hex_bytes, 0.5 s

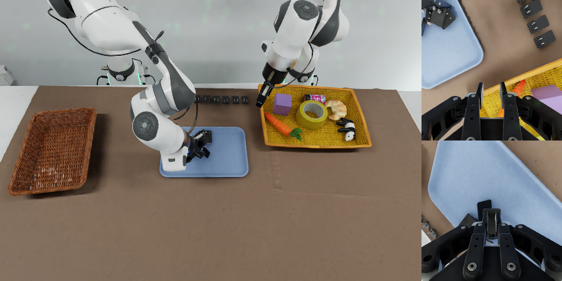R -22 821 536, 37 86 35, -66 50 -56, 15. L 196 716 689, -17 98 -2, 43 10 90, 28. Camera 868, 2 81 58, 100 -2 0

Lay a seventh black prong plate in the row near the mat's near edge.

6817EA6CD824817C53FFF800800800800800800B05
